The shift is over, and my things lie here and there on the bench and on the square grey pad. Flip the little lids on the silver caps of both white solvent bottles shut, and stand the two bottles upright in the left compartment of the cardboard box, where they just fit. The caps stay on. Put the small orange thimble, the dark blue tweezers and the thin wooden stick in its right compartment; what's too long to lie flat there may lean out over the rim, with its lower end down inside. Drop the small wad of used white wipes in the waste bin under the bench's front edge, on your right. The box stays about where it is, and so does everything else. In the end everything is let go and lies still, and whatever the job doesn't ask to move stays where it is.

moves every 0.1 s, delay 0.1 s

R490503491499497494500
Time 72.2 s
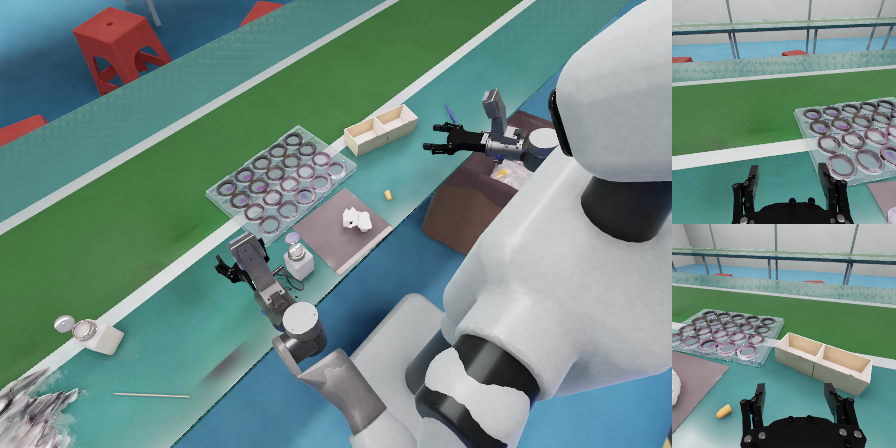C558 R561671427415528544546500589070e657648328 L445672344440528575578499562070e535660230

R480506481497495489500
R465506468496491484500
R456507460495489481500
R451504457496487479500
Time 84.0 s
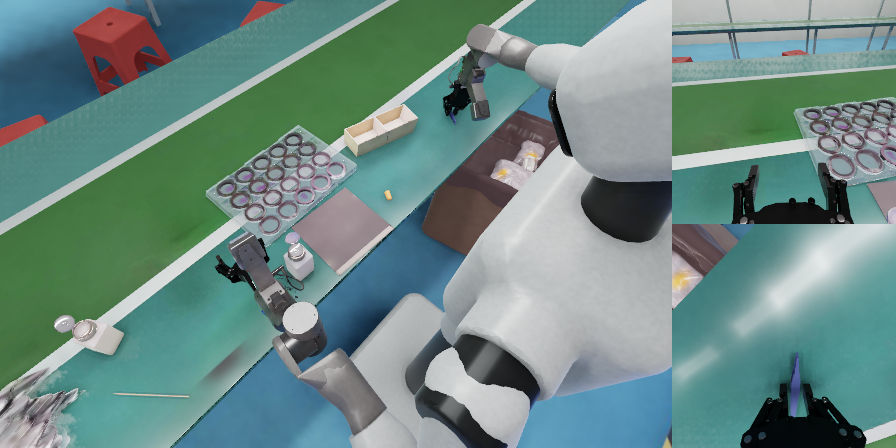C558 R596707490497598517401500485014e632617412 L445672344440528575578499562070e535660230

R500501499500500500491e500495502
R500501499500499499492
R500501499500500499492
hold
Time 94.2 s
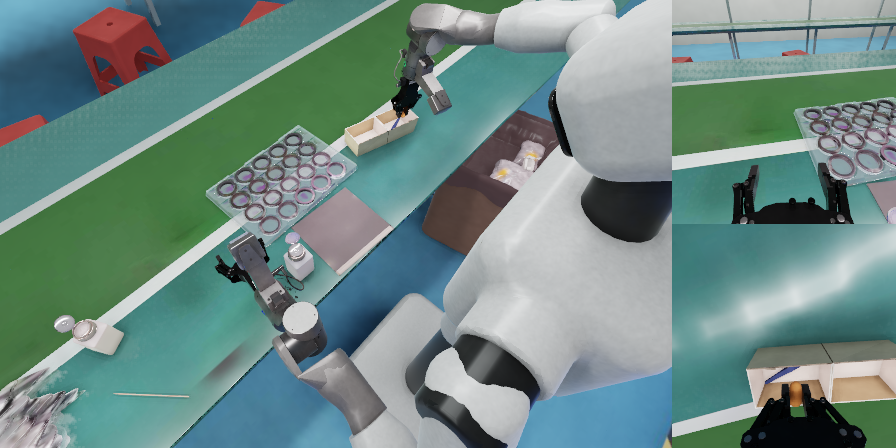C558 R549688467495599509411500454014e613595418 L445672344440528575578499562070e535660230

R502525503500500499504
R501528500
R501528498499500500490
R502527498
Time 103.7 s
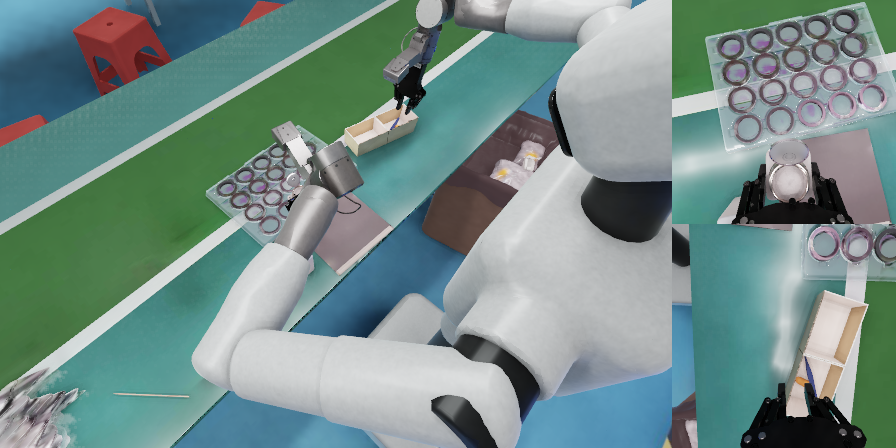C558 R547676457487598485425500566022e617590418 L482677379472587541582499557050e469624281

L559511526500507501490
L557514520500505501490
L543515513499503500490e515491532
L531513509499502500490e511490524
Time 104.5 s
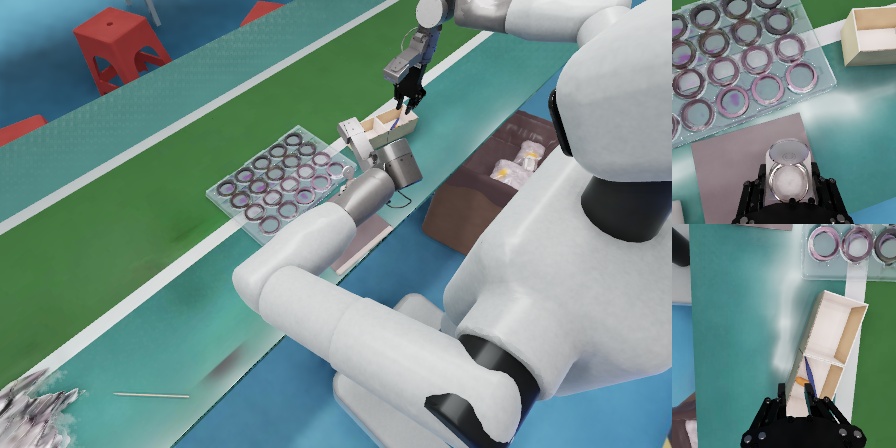C558 R547676457487598485425500566022e617590418 L511687391475586544587500549050e478620302

L501512499e498485506
L498504500
L499501500500500501521
L501502499500500500521
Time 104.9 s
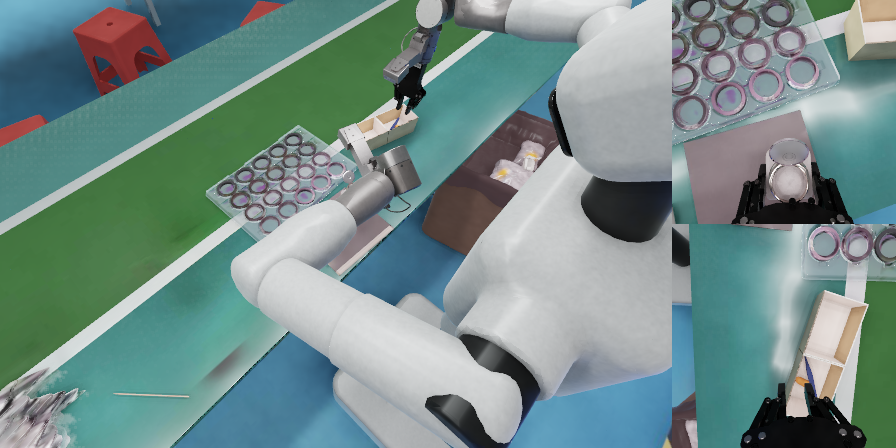C558 R547676457487598485425500566022e617590418 L511690391475587544587500549052e478618304

L500502499500500500516
L500502499
L500502499
L500502499
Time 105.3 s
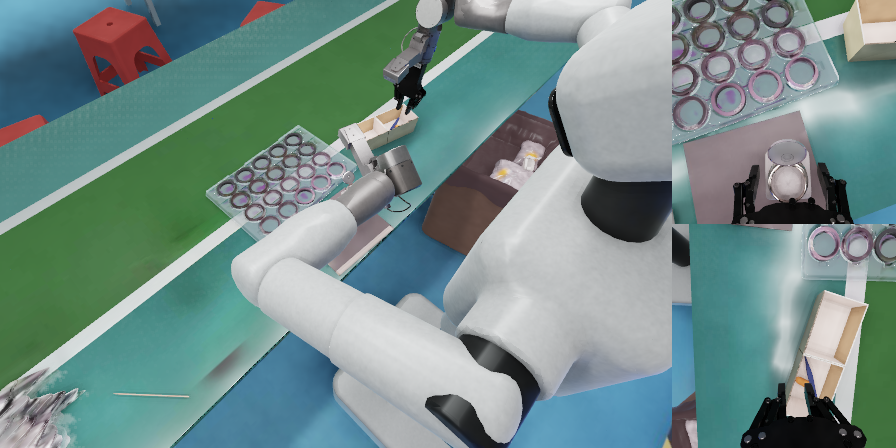C558 R547676457487598485425500566022e617590418 L511691391475586544587500549069e478617304

L500502499
L500502498
L500502499
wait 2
L500485497499505500500
L500469495498509501500
L490450489497514502500
L481442481496518503500
Re497491500 L466447472497518504460
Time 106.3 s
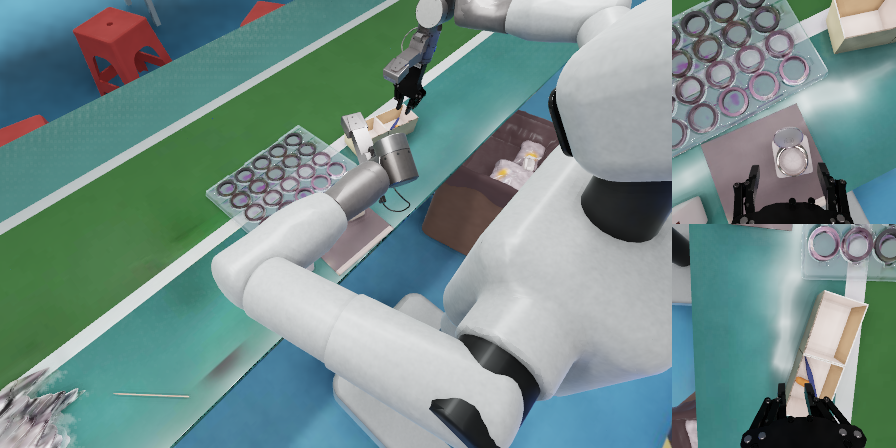C558 R547676457487598485425500566022e617590418 L509678387481589542594504534069e472609298

Re496490500 L459458464497518504460e471458445
L453473457496518503460e475468435
L449481454496517504476
R491499487499502502540 L447493451494519504487
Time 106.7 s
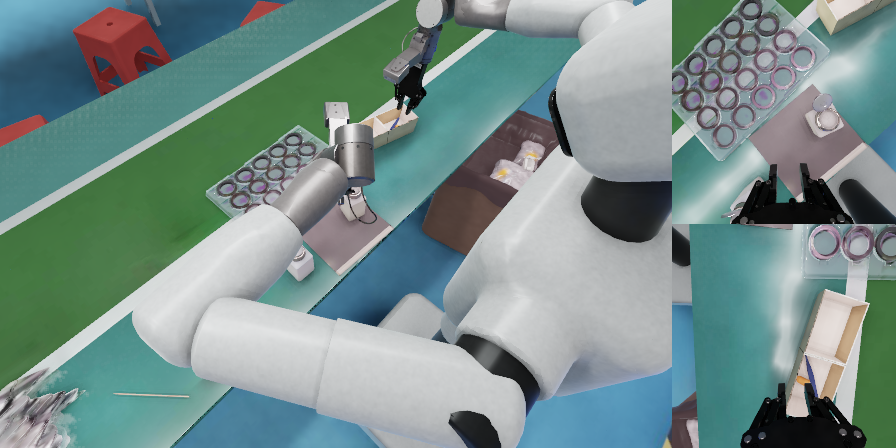C558 R548676457487598485425500566022e617588418 L494664372489590542599510506022e462596278

R483497475498504503540 L449498452494523504500
R475495459497506504536e507491498 L449507450493522503500
R468493449497507505517e507491498 L448513446492525503500e507470442
R467494444496507504507 L439519435489530505500e511460443
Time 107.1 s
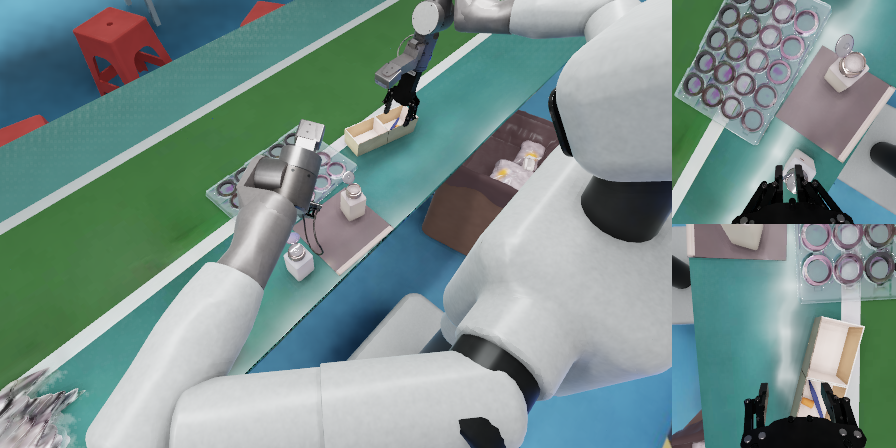C558 R540675445481597483431499572065e619586418 L478663359495591540597514479014e461595256

R466494443496508505500 L429524424487535507500e514463444
R466493442496508506500 L422529413484538508500e515473446
R467493441495508506500 L419533403482540509500e515485451
R467495442495509505500 L420536400481537508500e513495459
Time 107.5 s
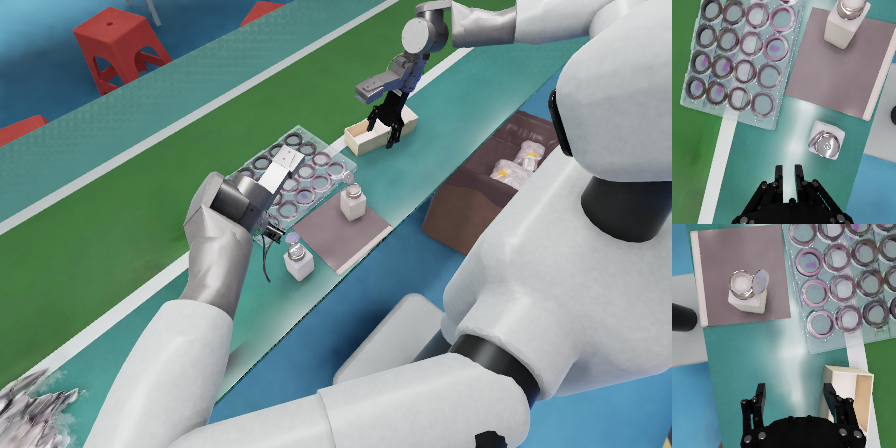C558 R526672423472594481441498581069e620586417 L461667347501593538585519450014e463587243

R467496441496508505500e491520502 L425535407483530507500e510503471
R470496445497505503500e486522503 L436530428489522505500
R473497448496503502500 L448524448493518503500
R480498462498501502500 L452523453494518503500
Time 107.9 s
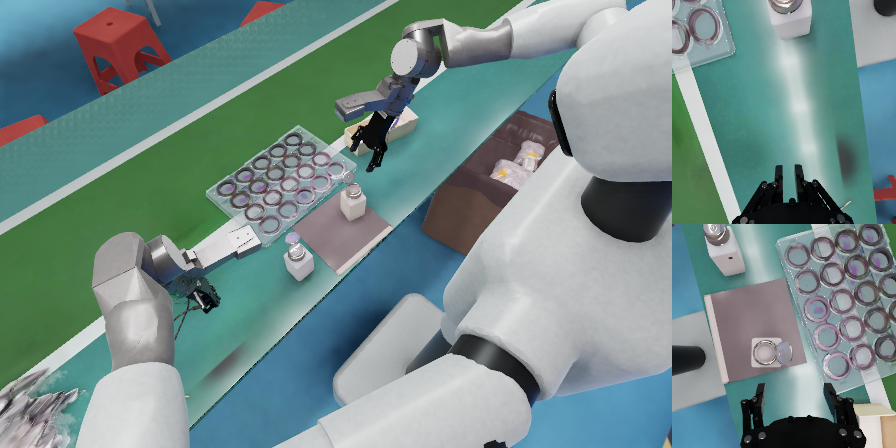C558 R514670402464591481451499587069e616591418 L435679316504598519554514417014e466587233

R486499473499500501500 L451523452494518503500
R493500487 L452524453494518503500
R497500494 L451524453494518503500
L453524453494518503500
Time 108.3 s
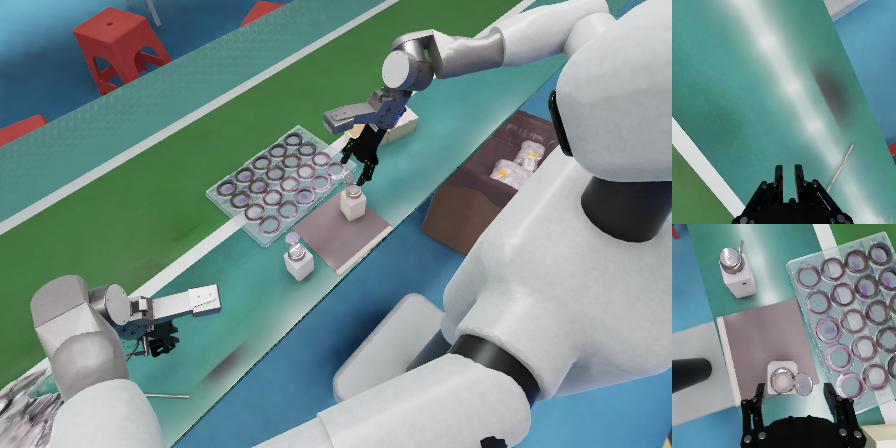C558 R509669393463591480451500587069e611594418 L416688298504599510528509404014e465589237

L453523453494518503500e492519522
L460520460495515503500e493521522
L467517469497511502500
L479511481497507501500
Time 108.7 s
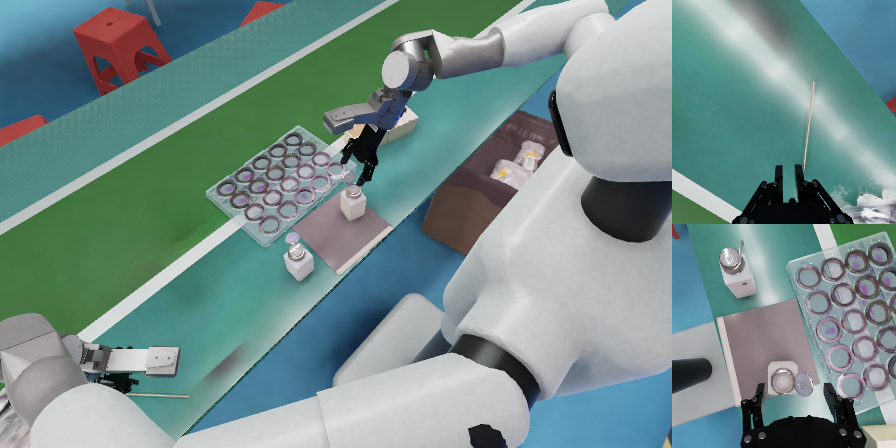C558 R509669393463591480452500587069e611594418 L399696281501600503502502400014e462595245

L487507487498504501500
L495504496
L499502499
L501501502
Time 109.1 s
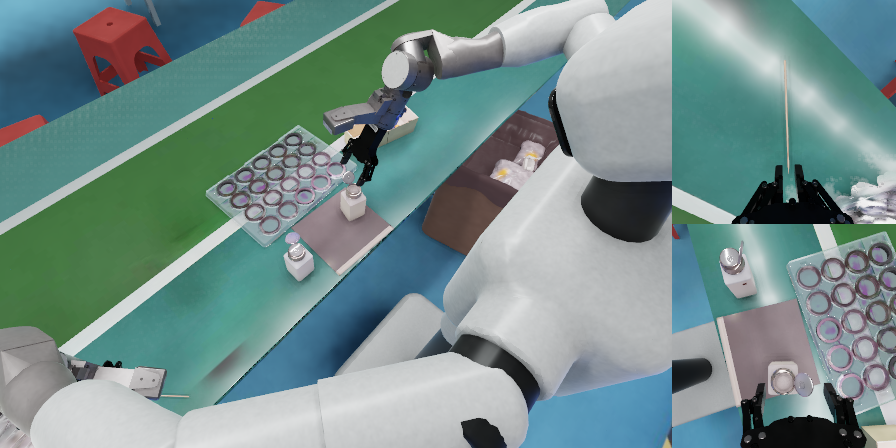C558 R509669393463591480452500587069e611594418 L394698275500600500496500400014e461599250

L500500502
L500500502
L500500502
L501500502
L501500502
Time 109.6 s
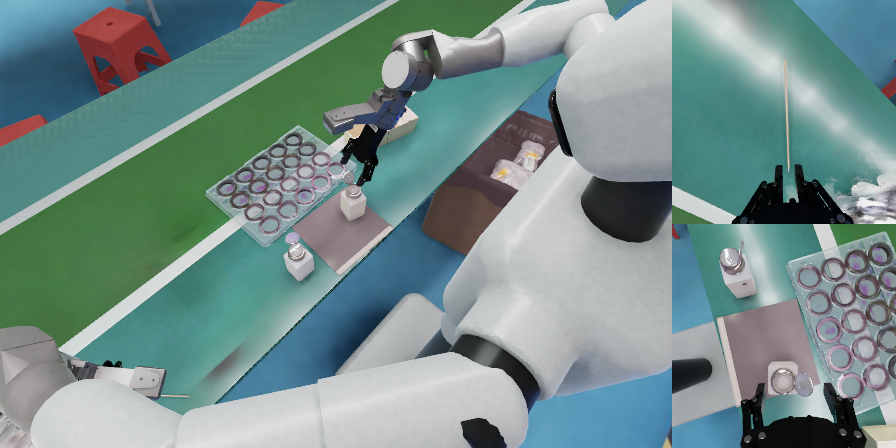C558 R509669393463591480452500587069e611594418 L394698276500600500496500400014e461599250

L501501502
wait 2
R500510501
R499519501
R502521498
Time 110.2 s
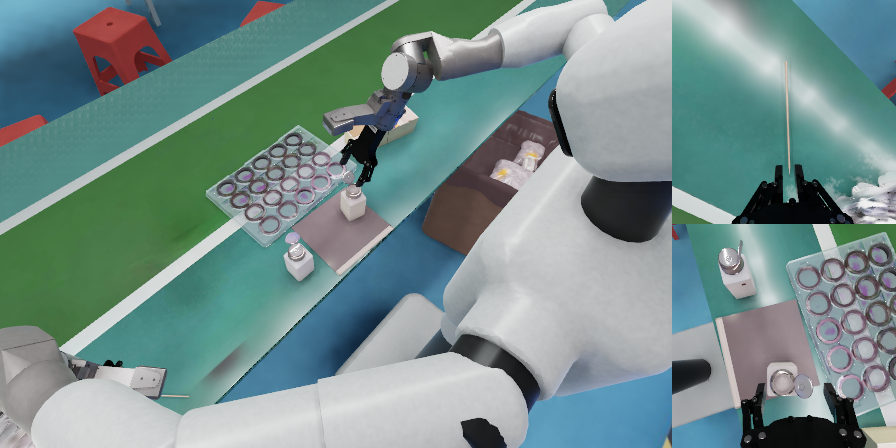C558 R508671393463591480452499587069e611594418 L394698276500600500496500400014e461599250

R504517494
R505505491
R507497490
R507494490
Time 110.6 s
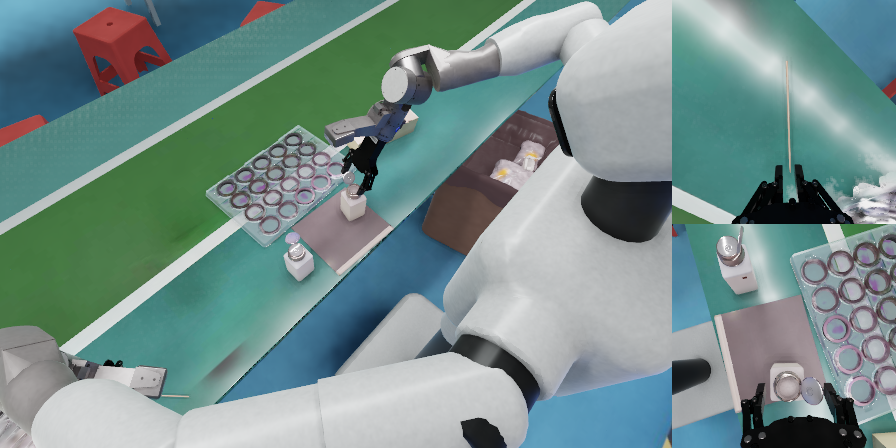C558 R510676391463591480452500588069e611597418 L394698276500600500496500400014e461599250

R506493489
R506495488
R506498488
R507502488
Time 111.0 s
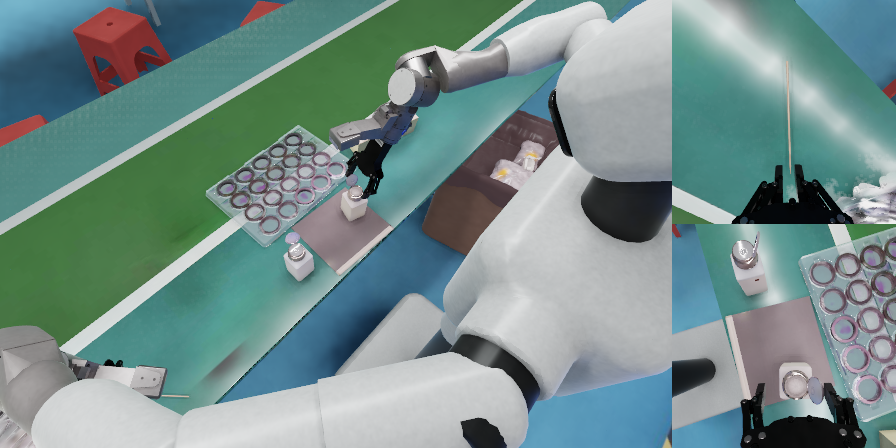C558 R512674386463591480452499588069e613597418 L394698276500600500496500400014e461599250

R507504488
R506507490
R506510491
R504512493
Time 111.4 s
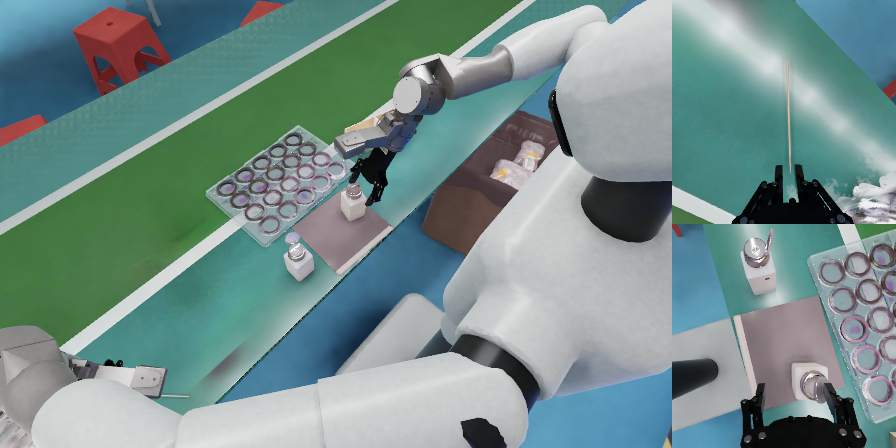C558 R514676382463591480452499588069e614598418 L394698276500600500496500400014e461599250

R503513495
R502509497
R502504499
R501496502e500491501
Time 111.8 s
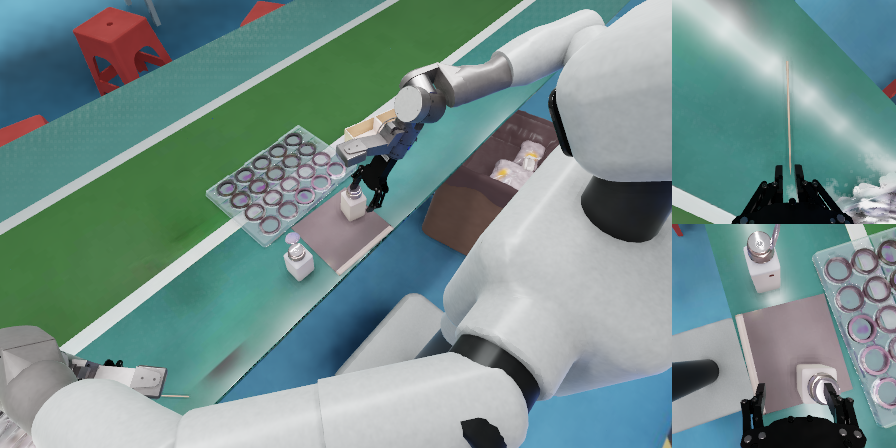C558 R515679381463591480452499588069e614600418 L394698276500600500496500400014e461599250

R500489503e500488501
R493490514
R488496523
R488501525
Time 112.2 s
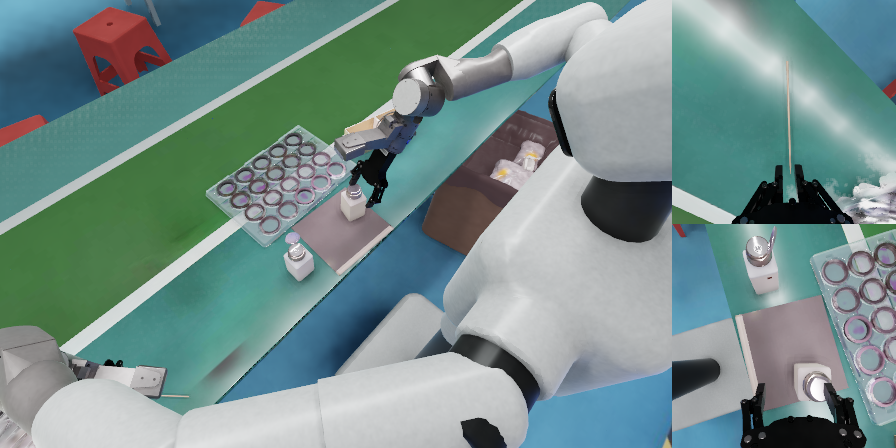C558 R514676383463591479451500587069e613597418 L394698276500600500496500400014e461599250

R490501521
R494501511
R498500505
hold
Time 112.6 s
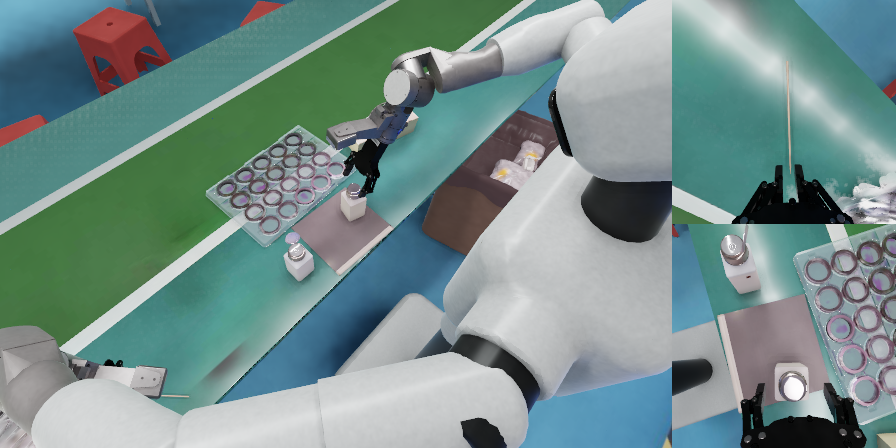C558 R510677390463591480452500588069e611596418 L394698276500600500496500400014e461599250

hold
R500513501500499500500
R501526500
R503532499
R503528499
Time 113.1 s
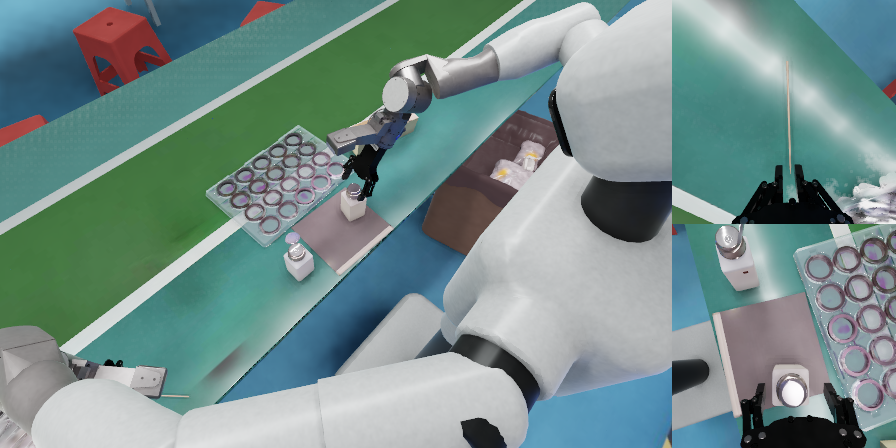C558 R510682390463591480451499587069e610598418 L394698276500600500496500400014e461599250

R501521500
R501517499
R501511499
R502506500e502507499
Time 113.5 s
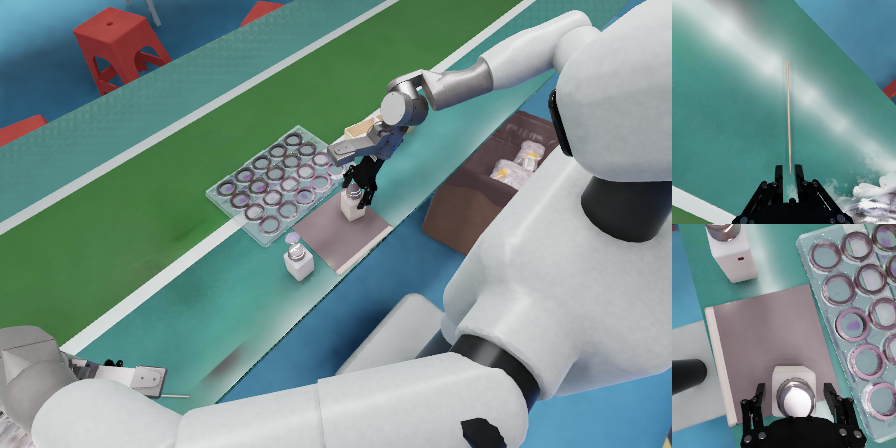C558 R510690390463591479451500587069e609601418 L394698276500600500496500400014e461599250

R501503501500500500469
R500501500499500500469
R500500500500500500479
R500500500500500500489
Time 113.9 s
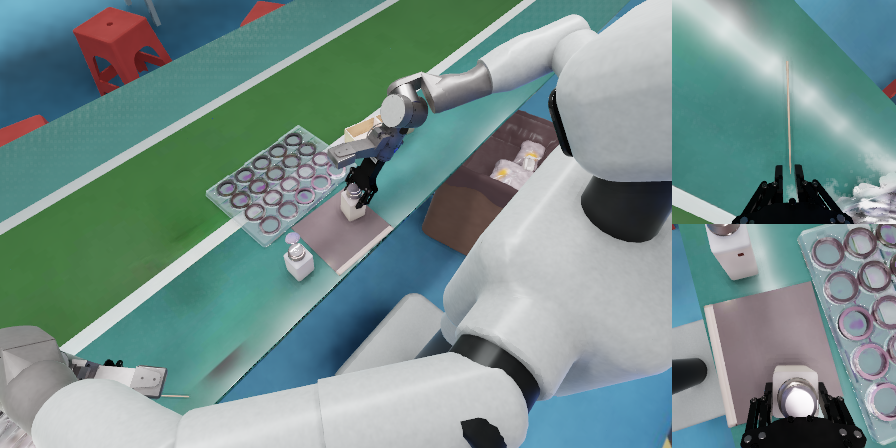C558 R511691390463591479451500587051e609602418 L394698276500600500496500400014e461599250

R500500500500500500489
R500500500500500500489
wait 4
R500486503
R501472505
R500463525
R502463543
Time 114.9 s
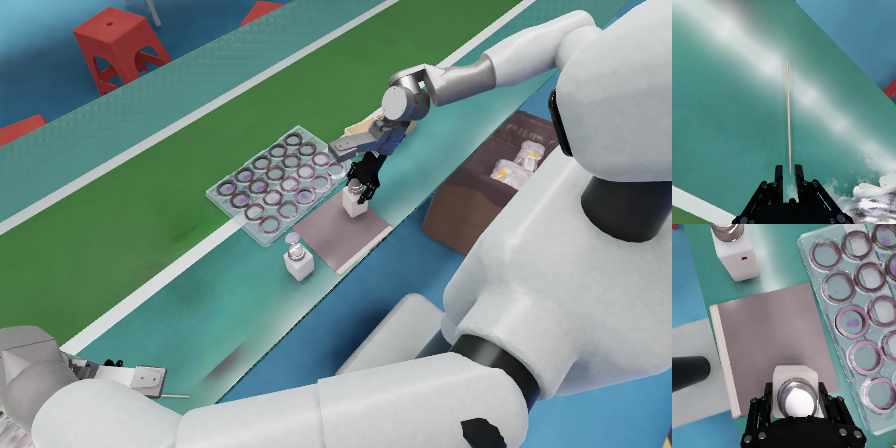C558 R512685391465591478450501587051e611600418 L394698276500600500496500400014e461599250

R504469560502500502490
R506474564
R508484568e506496500
R508490568501500500490e500502500
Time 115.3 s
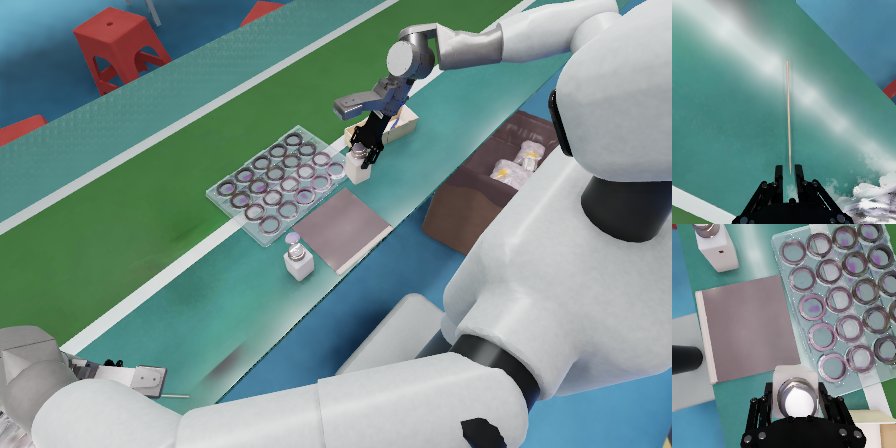C558 R514674412464591478448500586051e615593418 L394698276500600500496500400014e461599250

R508498567
R508502566
R508505560
R508506552
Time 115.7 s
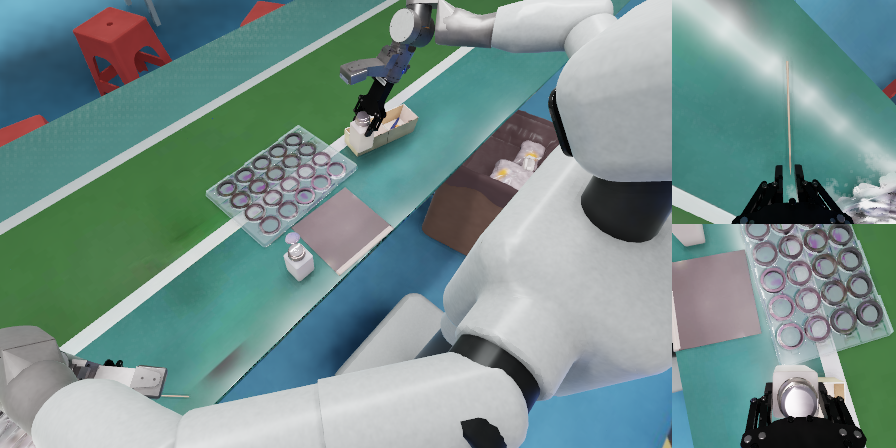C558 R517673438464591478448500585051e612594418 L394698276500600500496500400014e461599250

R505505537
R504503526
R501502512
R500501504
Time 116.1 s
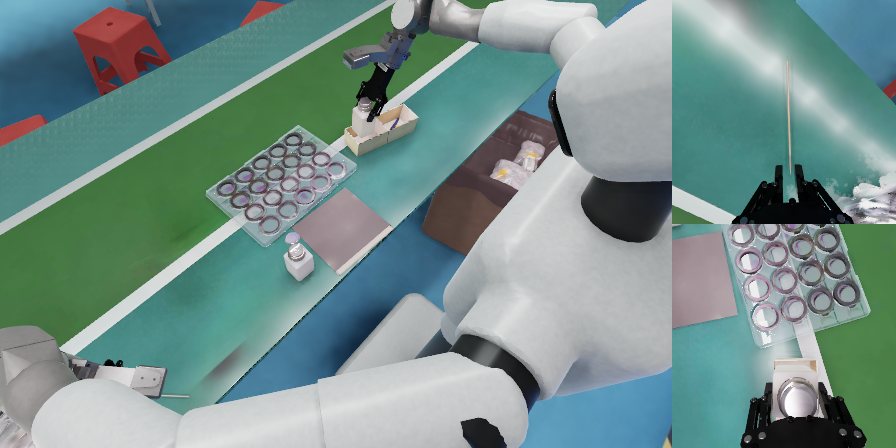C558 R519674452464591479449500586051e606596418 L394698276500600500496500400014e461599250

hold
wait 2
R498512502
R495524504500499500490
R495532502
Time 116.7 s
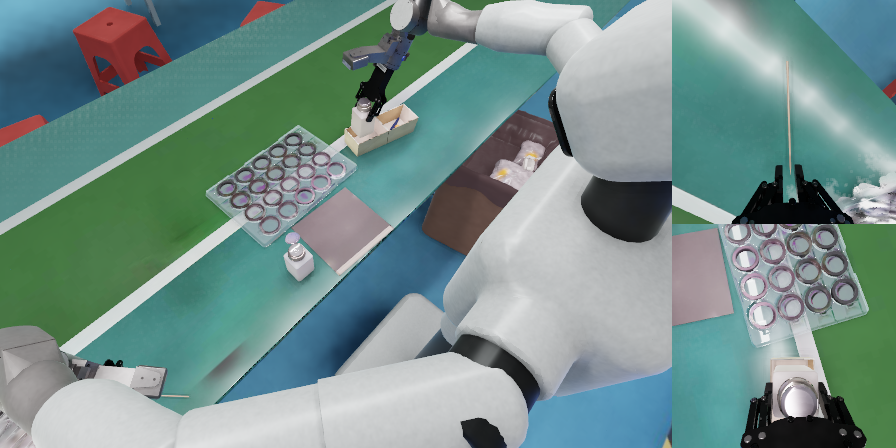C558 R518677453464591479448499585051e604597418 L394698276500600500496500400014e461599250

R497532499
R498526498
R498521498
R498513499
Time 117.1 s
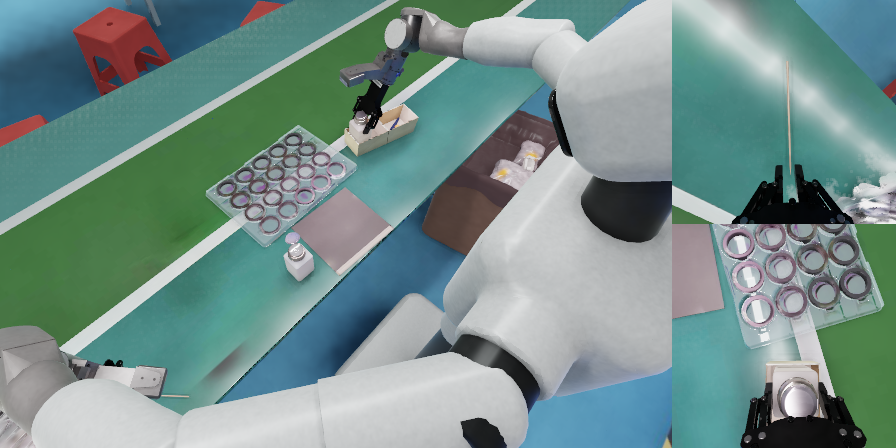C558 R517688453464591478448500585051e599603416 L394698276500600500496500400014e461599250

R499508500
R499503501500500501514
R499501500500500501513
R500500500500500500510
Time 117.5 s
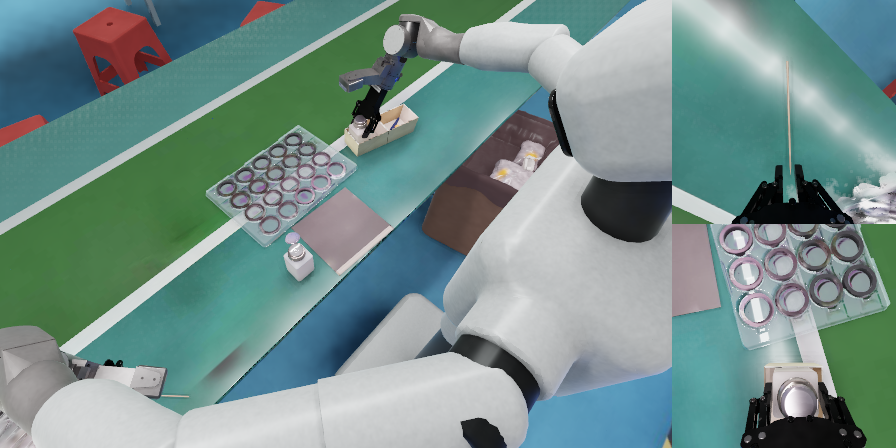C558 R517691453464591478448500585057e597605416 L394698276500600500496500400014e461599250

hold
hold
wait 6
R500485500
R500470500
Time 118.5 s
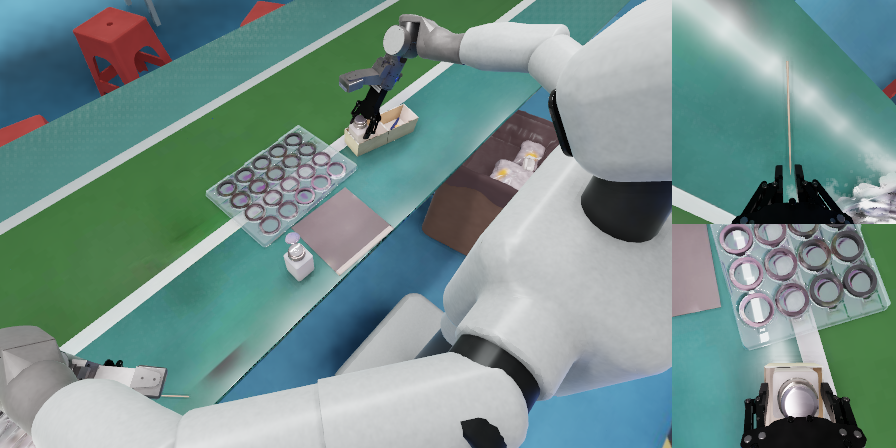C558 R517690452464591478448500585062e598604416 L394698276500600500496500400014e461599250

R497460497
R496460493
R489472472500497501500
R483483456500496501500
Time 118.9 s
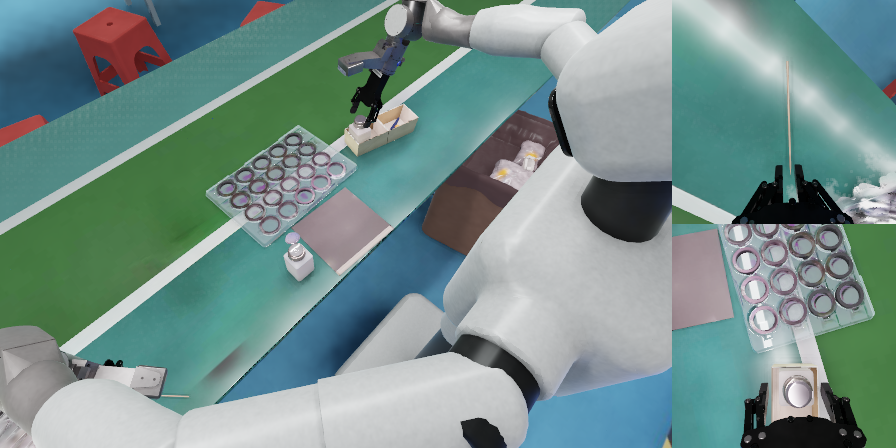C558 R516677449464591478448500585062e602597417 L394698276500600500496500400014e461599250

R478490441500494500507
R477490439500494501507
R476492436500494501505
R477493437500495501500
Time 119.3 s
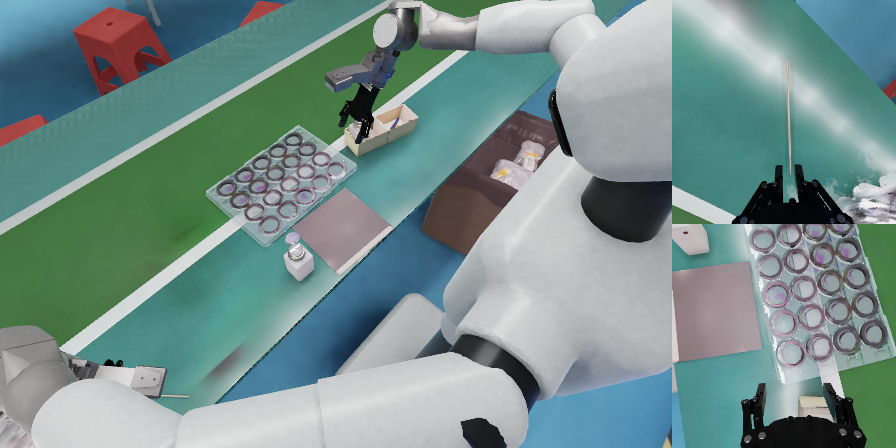C558 R507673428466591476443500582068e604594418 L394698276500600500496500400014e461599250

R476494436500494501500
R477495436500494500500e484511498
R477498435499494500500e480515496
R476500433498494501500
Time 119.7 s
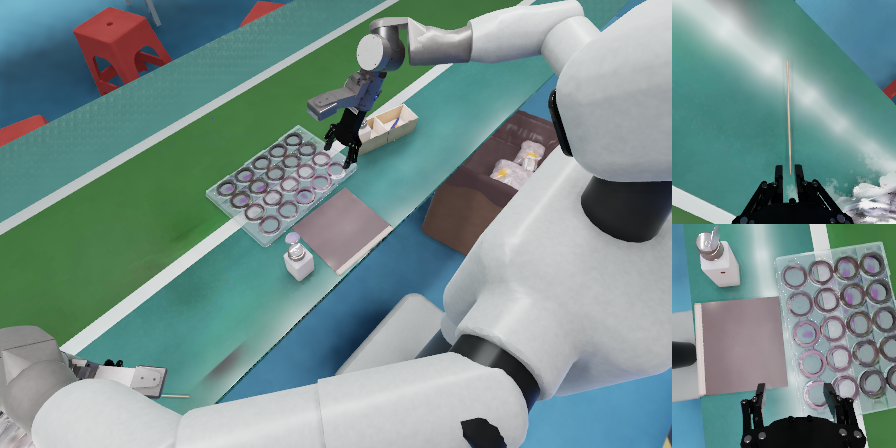C558 R498671403467591475438499578069e599596417 L394698276500600500496500400014e461599250

R477501434499495500500
R477501434500495500500
R478500434499495500500
R478500434499495500500
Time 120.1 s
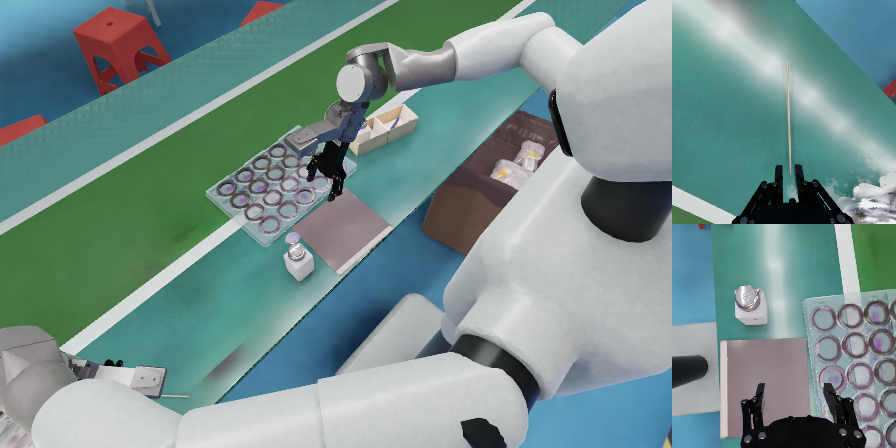C558 R489671378469591473433500575069e588600413 L394698276500600500496500400014e461599250

R480499441499496501500e467517483
R482499446499497501500e470516482
R487499461
R491499471
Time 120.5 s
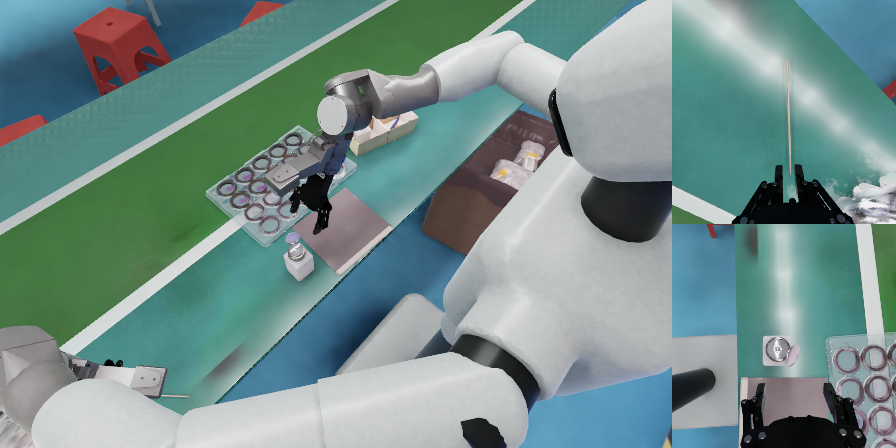C558 R482671357469591471430499572069e576605408 L394698276500600500496500400014e461599250

R495500488
R498500494
hold
hold
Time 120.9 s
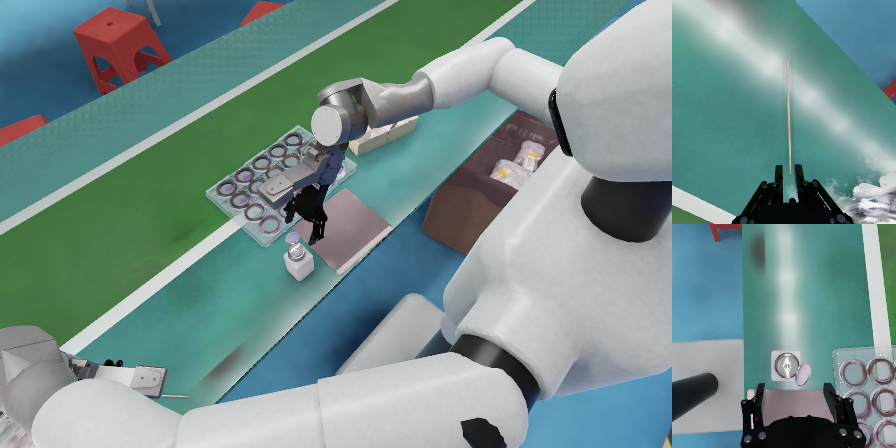C558 R480670352469591471430500571069e573606405 L394698276500600500496500400014e461599250

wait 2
R502509497
R504518493500503500500
R506519490
R506514488
R505505488e498498499
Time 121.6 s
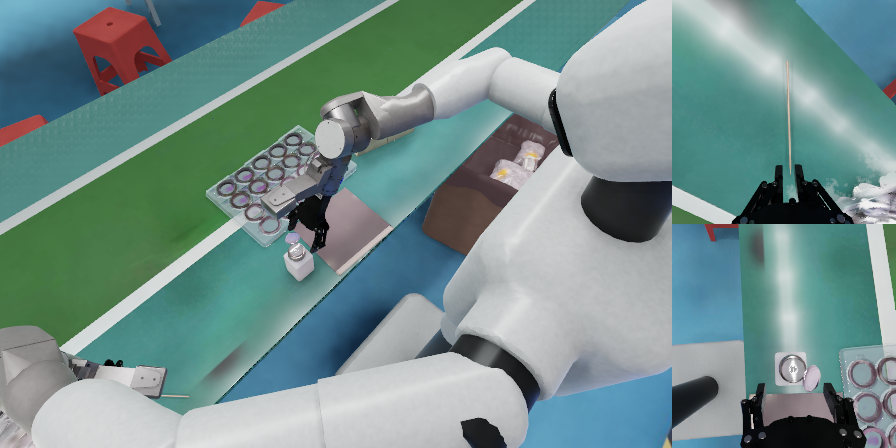C558 R481676349468591472432499573069e573610404 L394698276500600500496500400014e461599250

R505499486e497494500
R505499487
R505501487
R506504486
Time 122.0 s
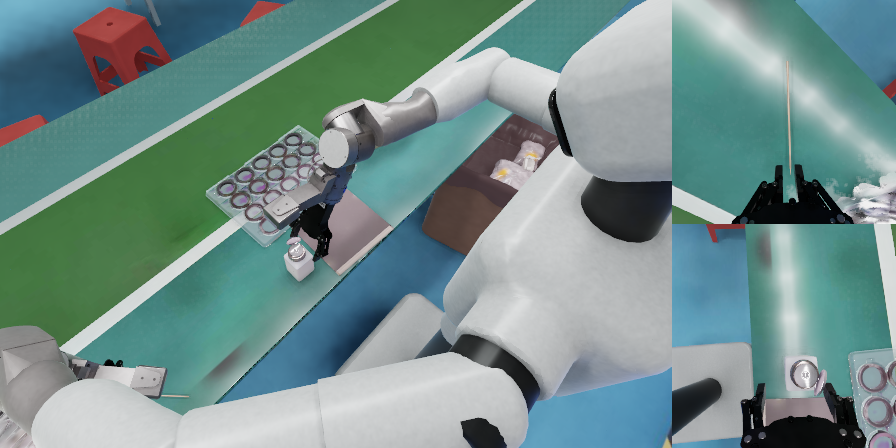C558 R483676345468591472432499574069e573610404 L394698276500600500496500400014e461599250

R505506486e496498498
R504509489e496495499
R504511493
R502507497
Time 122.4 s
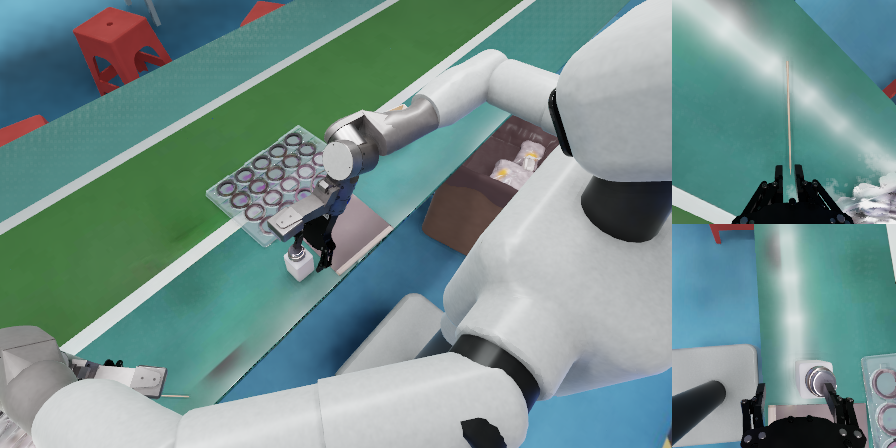C558 R484679340468590471432500574069e572611403 L394698276500600500496500400014e461599250

R502503497
R502496499e497486501
R501488500e496480502
R490490511
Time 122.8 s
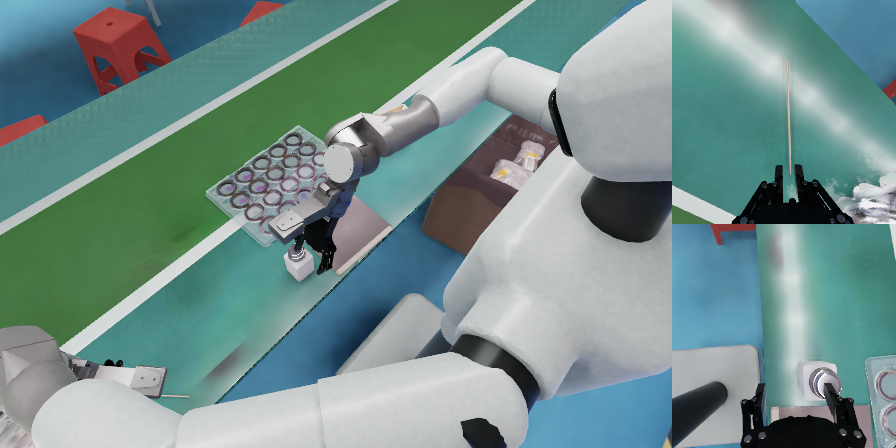C558 R485679339469590470432501574069e571609403 L394698276500600500496500400014e461599250

R481496518
R481501520
R483501517
R491501509
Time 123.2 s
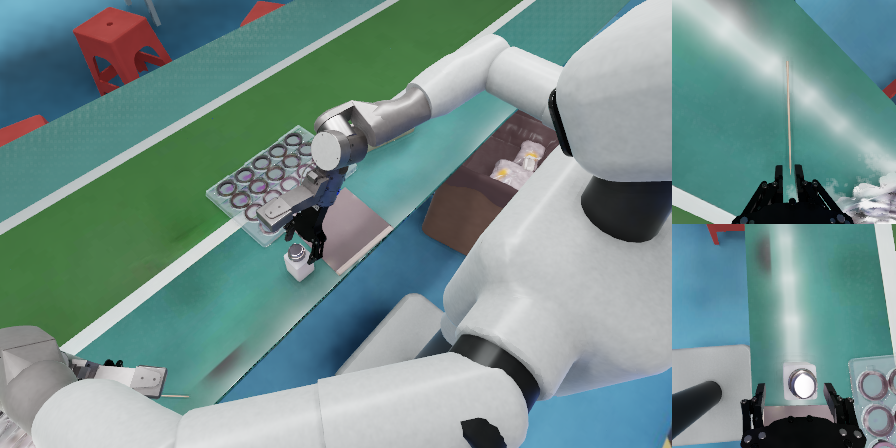C558 R479677344469590471432500573069e569603403 L394698276500600500496500400014e461599250

R497500504e497493499
Re498494499
hold
hold
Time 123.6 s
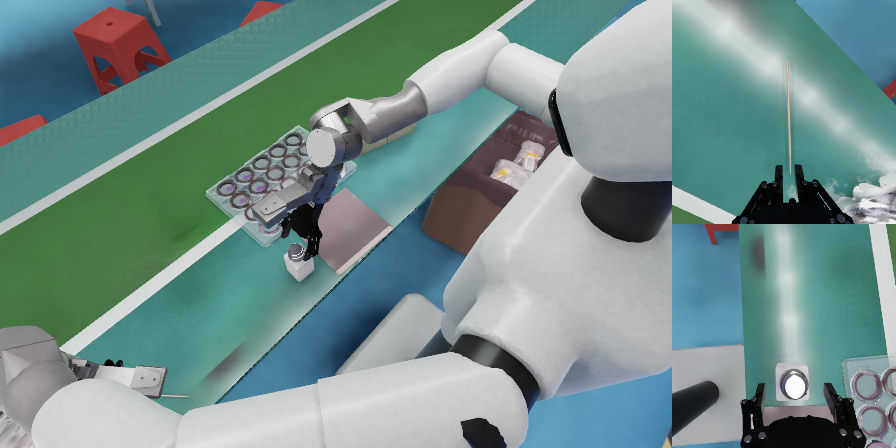C558 R477677346469590471432500573069e568602402 L394698276500600500496500400014e461599250

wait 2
R500514500500499500500
R500527499500498500500
R502532500
R502528499
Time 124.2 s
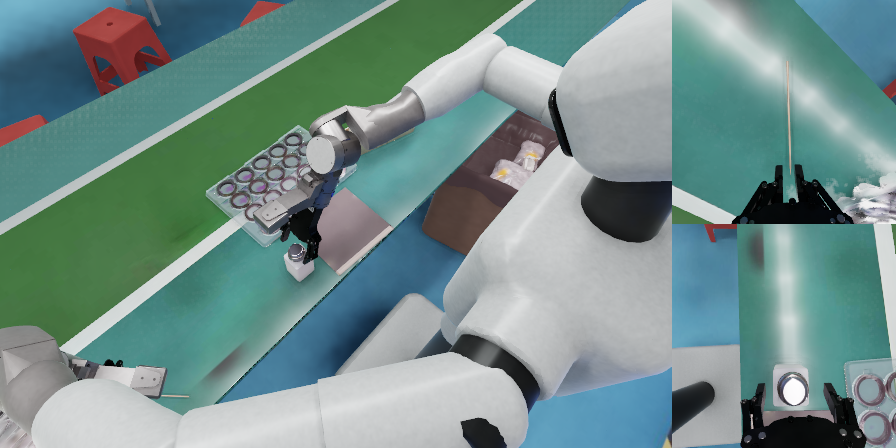C558 R477683346468590471431499572069e567603401 L394698276500600500496500400014e461599250

R502521500
R502517500
R501511500
R501506500
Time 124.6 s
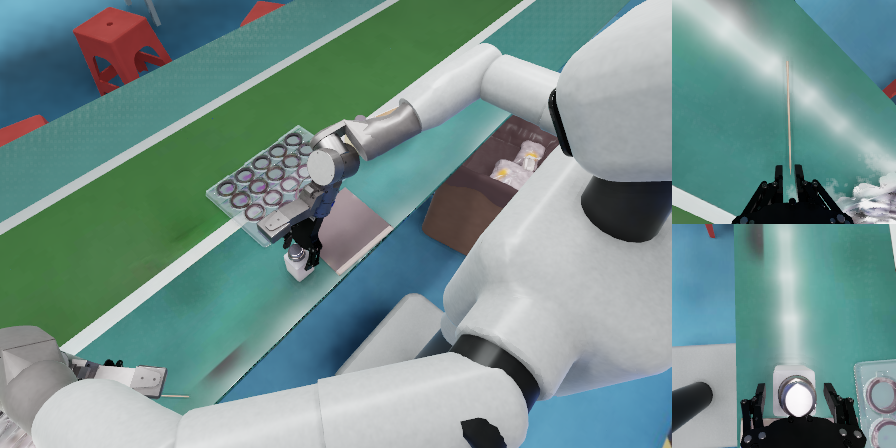C558 R477690346469590471431500572069e567607400 L394698276500600500496500400014e461599250

R500503500500500499469
R500502500500500499469
R501501500500500500479
R501501501500500500490
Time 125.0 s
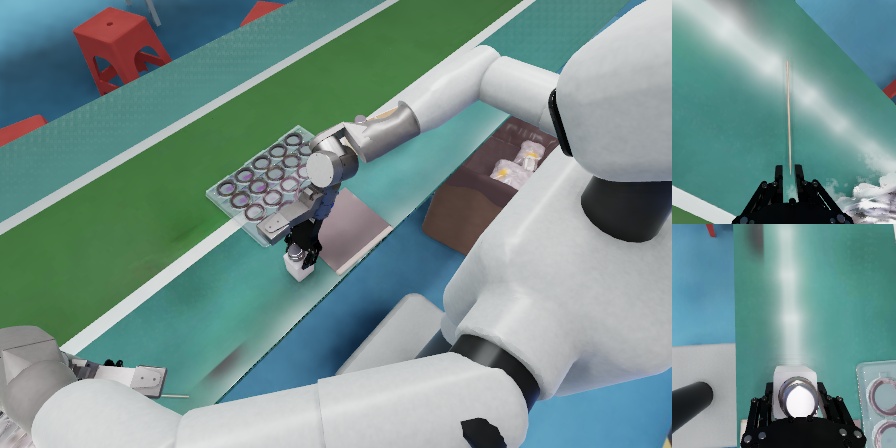C558 R477691346469591471431500572049e566607400 L394698276500600500496500400014e461599250

R501501501500500500490
R500501500500500500490
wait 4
R502488503
R503476505
R512472519500501501490
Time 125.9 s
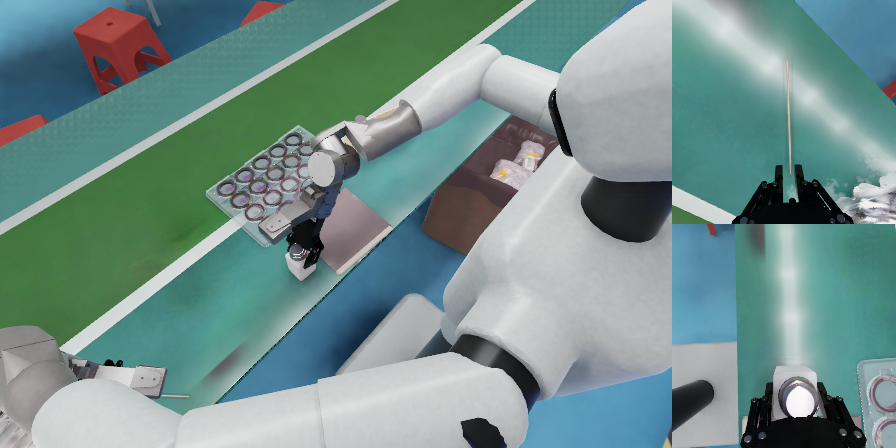C558 R478689346470591471431500572049e568606401 L394698276500600500496500400014e461599250

R521476533500502501490
R533483548500504500490
R538484555500504500490
R542485558500504500490
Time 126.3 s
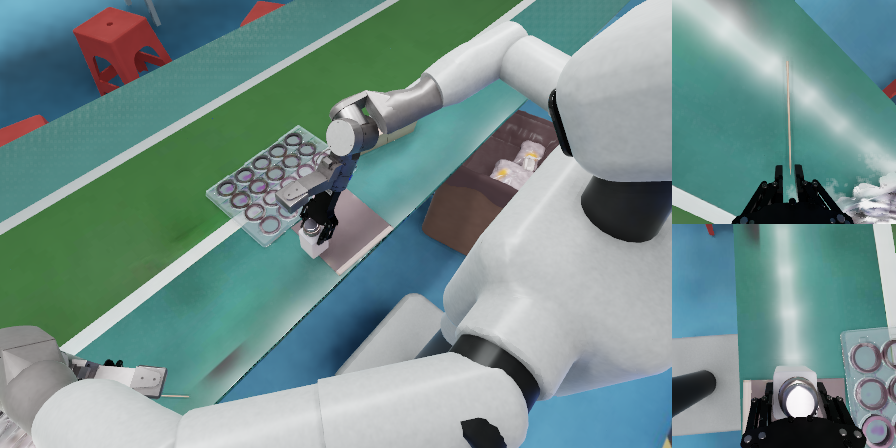C558 R488681360469591471433500574049e580601410 L394698276500600500496500400014e461599250

R541485559501504501490e560493520
R541485559501505501490e560496514
R540486556499505501490
R540488557499504501490
